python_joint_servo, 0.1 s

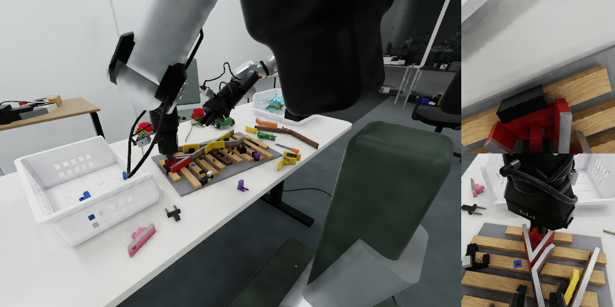R joints -58 -41 69 -70 40 -35 -15, 339 21 153, 0 88 -48, 100 2 3, 20. L joints -41 30 -32 -79 35 80 -2, 339 186 64, 1 0 -100, 84 -55 1, 10. Camera -295 509 447, 62 -62 -48, -70 -71 0
right.servo_j([-1.018, -0.707, 1.211, -1.216, 0.701, -0.616, -0.262])
right.gripper.move(0.020)
left.servo_j([-0.717, 0.526, -0.564, -1.377, 0.607, 1.390, -0.035])
left.gripper.move(0.010)

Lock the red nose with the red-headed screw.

left.servo_j([-0.736, 0.546, -0.601, -1.369, 0.639, 1.374, 0.101])
left.gripper.move(0.000)
